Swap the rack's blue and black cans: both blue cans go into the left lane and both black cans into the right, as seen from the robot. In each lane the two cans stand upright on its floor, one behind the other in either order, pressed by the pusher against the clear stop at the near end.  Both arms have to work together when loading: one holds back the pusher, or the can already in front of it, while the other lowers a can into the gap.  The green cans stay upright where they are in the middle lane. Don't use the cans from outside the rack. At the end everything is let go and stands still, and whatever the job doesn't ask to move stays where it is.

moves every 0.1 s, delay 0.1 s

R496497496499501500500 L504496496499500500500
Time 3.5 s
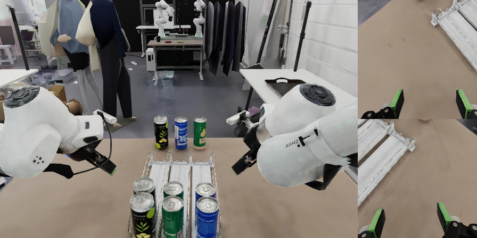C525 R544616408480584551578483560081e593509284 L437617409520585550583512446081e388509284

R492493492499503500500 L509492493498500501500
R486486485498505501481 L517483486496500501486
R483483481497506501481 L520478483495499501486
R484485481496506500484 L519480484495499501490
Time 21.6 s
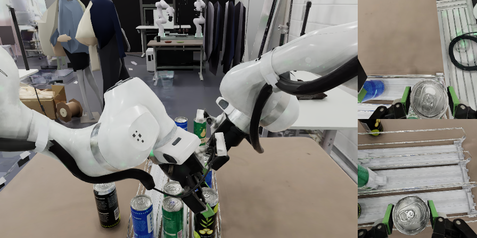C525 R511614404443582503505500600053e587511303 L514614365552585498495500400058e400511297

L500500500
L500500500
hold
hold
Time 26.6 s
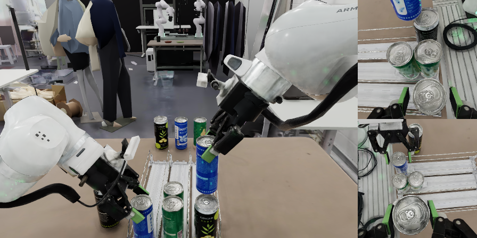C525 R509579369443582502505501600053e615513271 L475615363566575497496500400064e368512285

R498500487 L502496503500500499460
R495500487 L501491505500500500460
R482500493 L501492520500500500460
R470500498 L502494534501500499460
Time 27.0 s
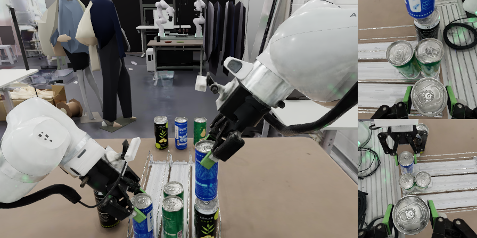C525 R507579364443582502505500600053e616514269 L476615364566575496495499400053e370512287

R461500502 L503499541501500500460
R472501503 L504499530
R475499502 L504497527
R472498501 L502497532
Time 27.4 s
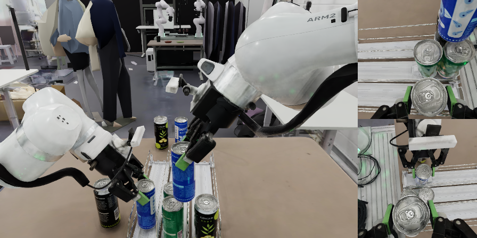C525 R494579364444582503505500600053e609511275 L476615377566575497495500400053e378510293

R461499502 L503497541
R471501503 L504498531
R475501503 L503498528
R472500501 L502497532
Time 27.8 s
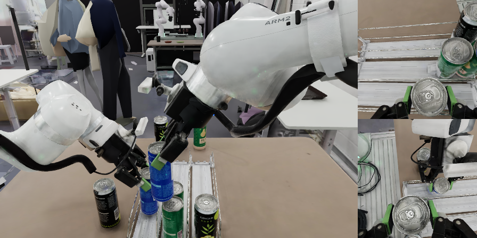C525 R482579365444582502505500600053e602510281 L476615389566575497495499400053e387510300

R466502501 L502497537
R475517503 L503498530
R487527502 L503498520
R493525500 L502497513
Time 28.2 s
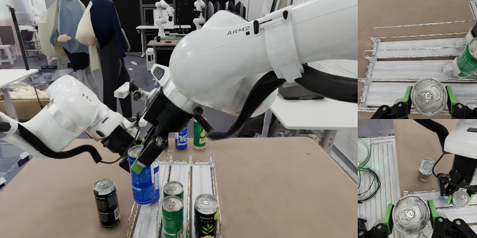C525 R471584365444583502505501600053e595509286 L477615400566575497495499400053e395511305

R495525500 L501497508
R499528500 L501497504
R501537501 L501497502
R499525501 L501497502
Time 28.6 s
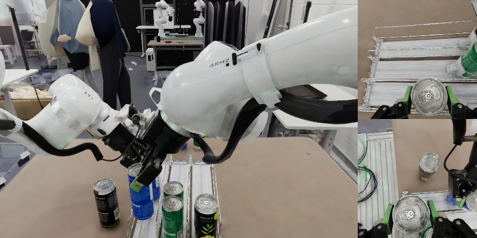C525 R470596365444583502505501600053e590509289 L477615402566575497495499400053e396512306

R499523500 L501497502
R500527499 L501498502
R501538500 L501499502
R499526502
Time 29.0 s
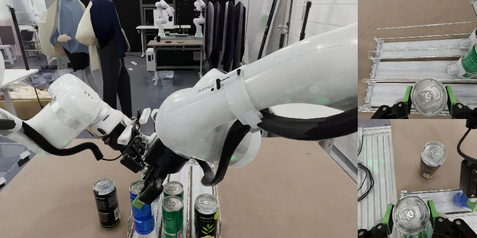C525 R470608365444583502505501600053e586510292 L477614403566575497495500400053e396512306

R499512501
R501507500
R501507500
R501506501
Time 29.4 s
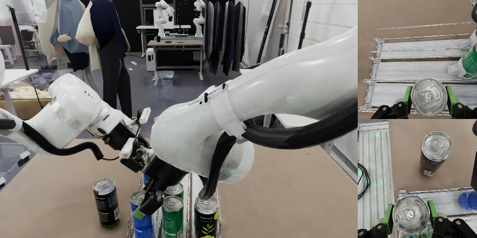C525 R470615365443582502505501600053e583510295 L477614403566575497496500400053e396512306

R500500500501500501514
R501499500501500500512
R502489500501501500512 L499500494
R504480499500501500507 L499500489
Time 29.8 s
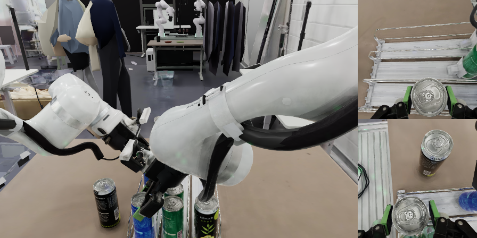C525 R470615365443582503505500600061e583510294 L477614403566575497496500400053e396512306

R517477497500500501513 L498500475
R529481496500499502513 L498499465
R534483496500500502511 L497499460
R522487495 L497499473
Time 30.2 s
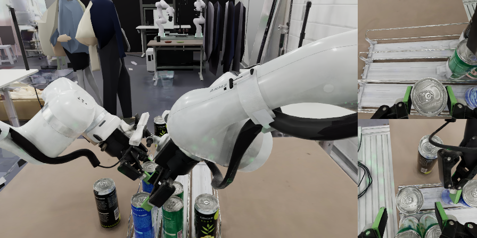C525 R477605365441581503505500600076e591509289 L477614393567575497496500400053e390511301

R521494496500500502500 L498502479
R525498497 L499503479
R534498496501500503500 L499503480
R535498494500499503500 L498502488
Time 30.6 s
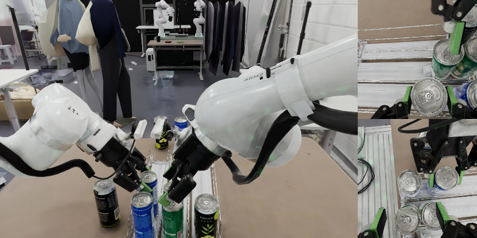C525 R486602364439579504506500600077e600509284 L477615384567575497496500400053e383510297

R535503494500499503500 L498501497500500500514
R534503496500500503500 L499500499500500500508
R534501494500500504500 L489488500500500500508
R536501493500499504500 L480477499
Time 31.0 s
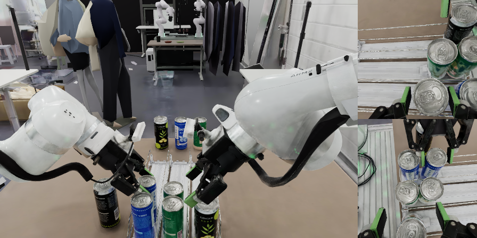C525 R500601363435576504506500600077e611512277 L476614383567574498496500400060e380510295

R524501496 L481481497
R510502497 L478489494499501503521
R500503498 L474494495500501507521
R501503499 L471487496500501506517
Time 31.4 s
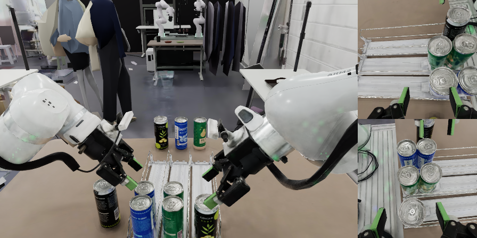C525 R508601361433574503505500600077e618514272 L468607383565576498496501400068e374511289

L472491494499500506508
R501502500 L476503494499500507500
R501502500 L479505495500500506500
R501502500 L482502495500500504500
